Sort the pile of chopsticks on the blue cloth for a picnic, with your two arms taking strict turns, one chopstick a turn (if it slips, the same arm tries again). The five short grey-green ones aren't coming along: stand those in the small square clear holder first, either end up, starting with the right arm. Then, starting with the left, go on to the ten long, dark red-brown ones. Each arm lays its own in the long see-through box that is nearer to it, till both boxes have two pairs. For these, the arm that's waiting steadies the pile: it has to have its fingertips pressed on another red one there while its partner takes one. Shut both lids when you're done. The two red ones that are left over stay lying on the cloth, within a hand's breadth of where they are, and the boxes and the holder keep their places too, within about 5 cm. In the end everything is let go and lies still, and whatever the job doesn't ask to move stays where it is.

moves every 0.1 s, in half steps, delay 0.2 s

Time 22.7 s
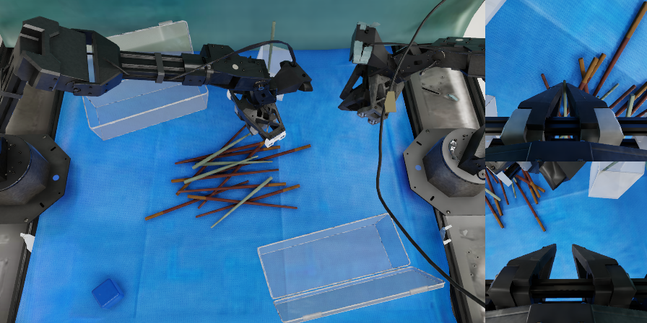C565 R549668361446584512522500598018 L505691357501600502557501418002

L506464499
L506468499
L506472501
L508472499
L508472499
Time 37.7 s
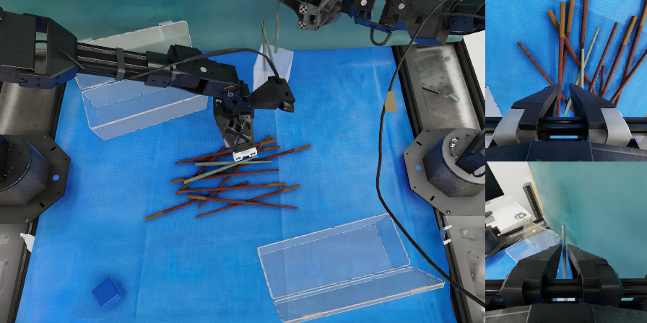C565 R514631402410512541543522588002 L497688345505600496532495405012

R498612496490498497499 L529486493506496497500
R501630490490500495499 L510480497
R502634484493500493499 L506478499
R504626482493502493499 L504480496
R502620478493502493499 L504480498
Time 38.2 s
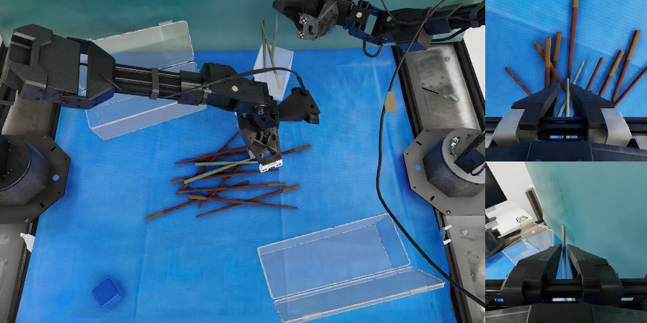C565 R515644404409508540540526588002 L506691343502600501536500407012

R502602478493500493499 L504480498
R502586480493498493499 L504480496
R504568484493498491499 L502480496
R505556486493500491499 L502482496
R505550486493500491517 L502486500
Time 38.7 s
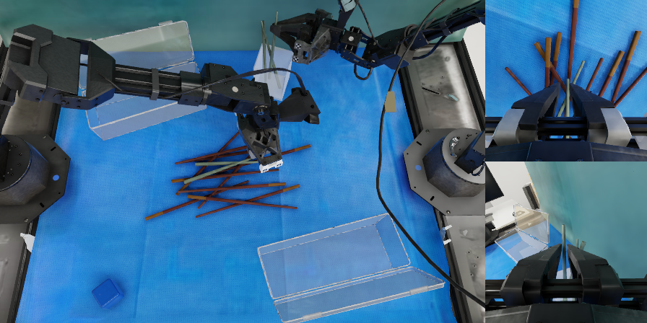C565 R514657403409508541541526587002 L506691343502600501536500407012

R504546484493498491517 L500494500
R506546485495498491512
R506546485495498491500
R503532488495498493500
R501518494
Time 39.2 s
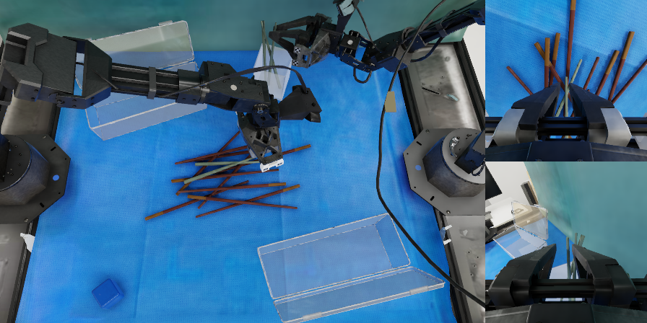C565 R515660402409510541542526587018 L506689343504600502536500407012

R502512496
R502506498
hold
hold
hold
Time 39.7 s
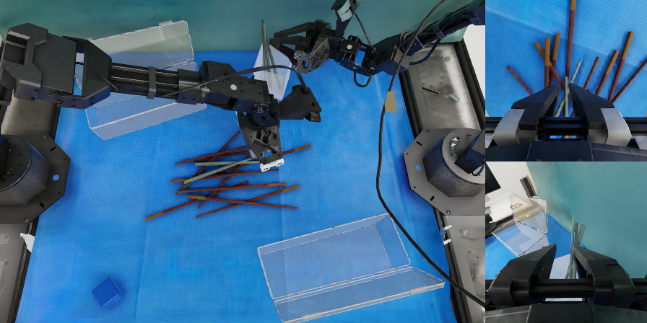C565 R515663401409512540542527587018 L506689343504600502536500407012

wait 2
R500486504 L492506503
R501474510 L487510509500502500500
R506440517 L491520507
R509408525506500505500 L495532510
R541406514508502505500 L504530502
R570420499508504503500 L510528501
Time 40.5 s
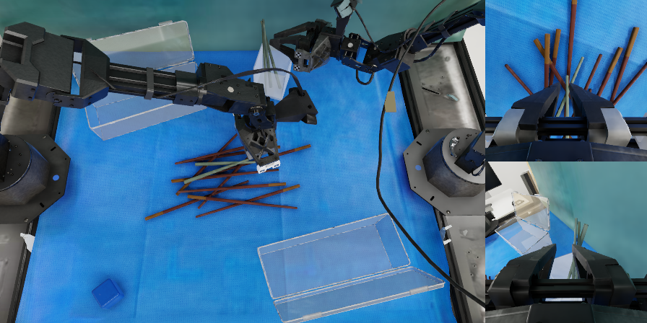C565 R515661400409515538541529587018 L505691342504600502536500407012

R585456461509506489500 L506528501
R586490433508508477500 L506522503
R569514401512504461500 L504516502
R553530381511500453500 L504516502
R542536368509490451500 L504516502
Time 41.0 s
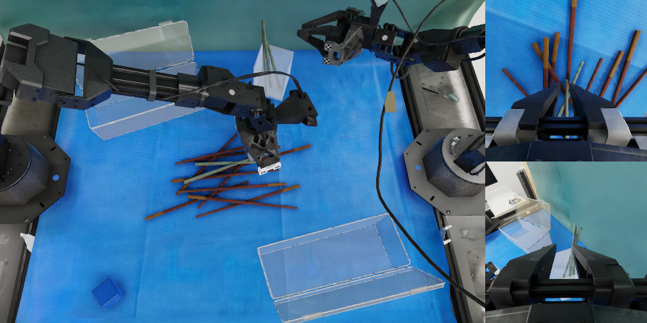C565 R530651393412521542546521586018 L506693342505600502536500407012

R544542368503484450500 L502516502
R543542376499478452500 L502510502
R543540380495472453500 L502506500
R540538390493468455500 L502502502
R537536397493466455500
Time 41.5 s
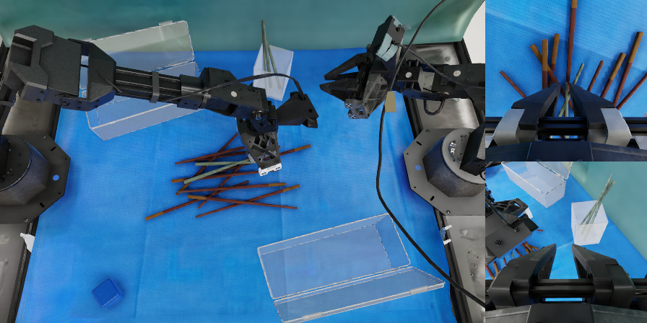C565 R540659365421550534539499592018 L506694342504600502536500407012

R532532407486468456500
R526524410486468458500
R515510429487472466500
R510504441489476471500
R499498468494486483500
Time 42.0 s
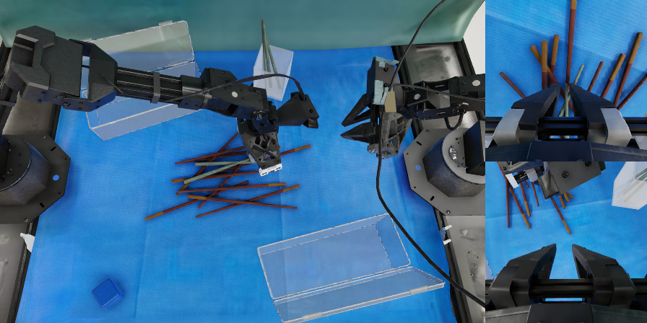C565 R549668343437577511513496599018 L506694342504600502535500406012

R494492483497492492500
R488490495
R488490499
R486488501
R488490501
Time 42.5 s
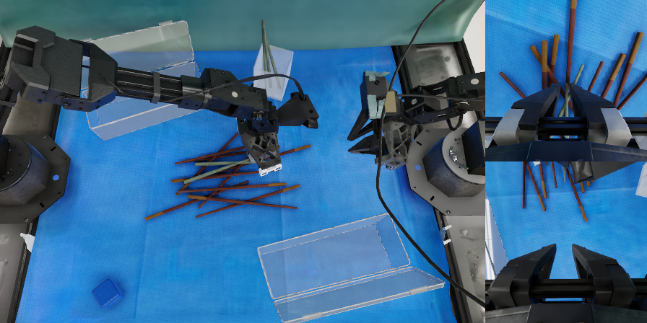C565 R551670337446584503505500600018 L506695342504600502535500406012

R490492499
R494496501
R498498500
hold
hold
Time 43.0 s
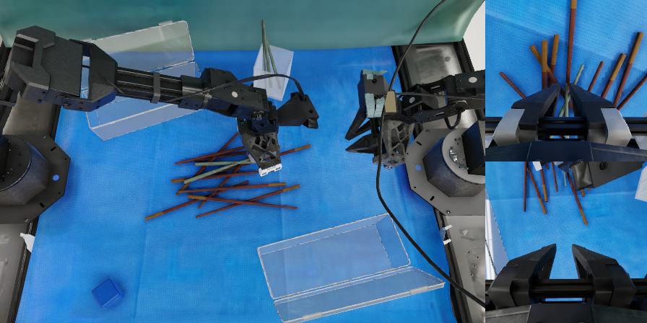C565 R550668337445584503504499600018 L506695342504600502535500406012

L500500500500500500489
L500500500500500500489
hold
hold
hold
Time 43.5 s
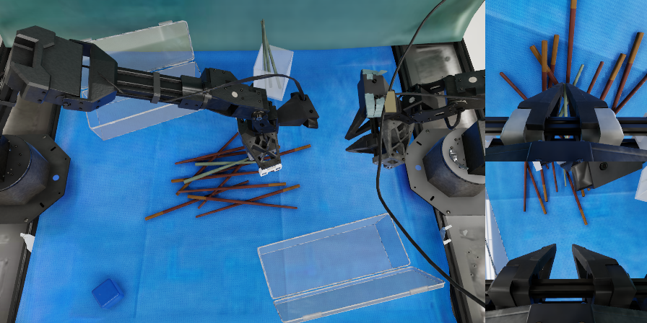C565 R550668337445584503504499600018 L506695342504600502535500406002

hold
L500498500
L500492500
L500472500
L500454500
L504436500
L504420500
L506432503
L506448501
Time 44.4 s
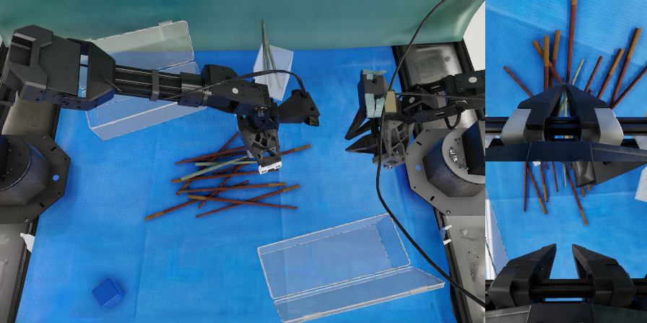C565 R550668337445584503504499600018 L505690342501600501535501406002

L504466500
L504474500
L504476500
L506476501
L506476503
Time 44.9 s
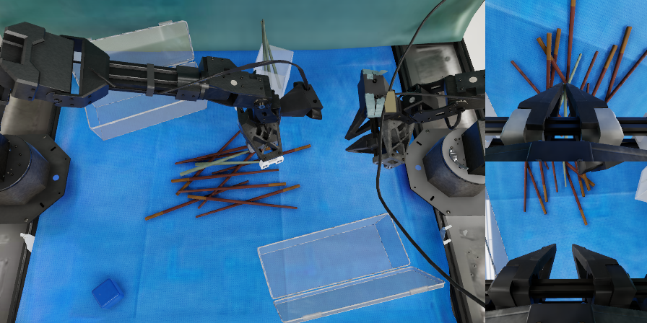C565 R550668337445584503504499600018 L506685342502600501535501406002

L504478500
L502482500
L502488502
L500494500
hold
hold
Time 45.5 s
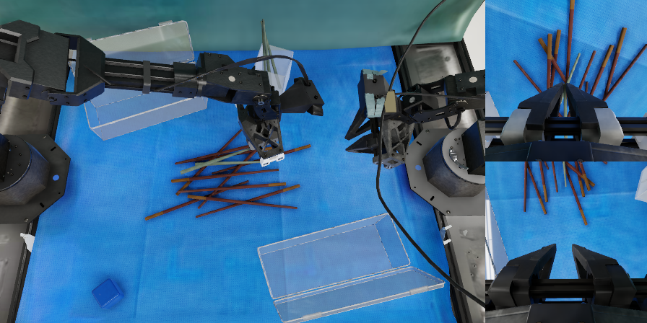C565 R550668337445584503504499600018 L506683343504600502535500406002

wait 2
L501490508501498494499
L504482517503496488499
L506454539509490475499
L506440557512484465499
L508424573515480455499
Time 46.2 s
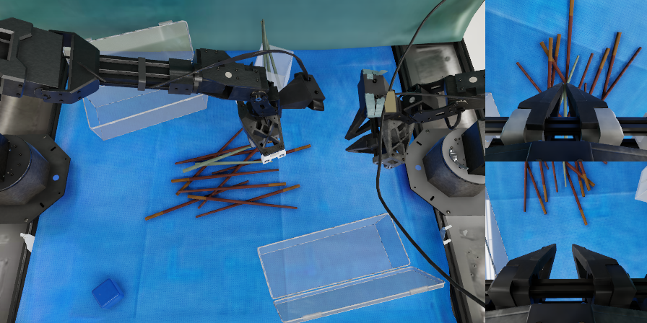C565 R550668337445584503504499600018 L508679344510599503536499407002

L508418577515480453499
L508418577515482451499
L508420575515484451499
R496500500 L510418577515484449499
R494502499498500496500 L510420579515484451499
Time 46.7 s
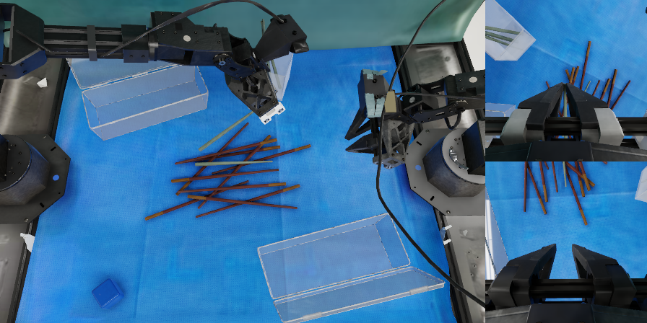C565 R550668337445584503504499600018 L511659359543589517546494411002

R470510501498498482500 L512418580517486452499
R446518500497496470500 L512418580517488450499
R411530503498496460500 L513426582517490450499
R389538502499496456500 L515434586515490449499
R373542503498494458500 L516458598515490451499
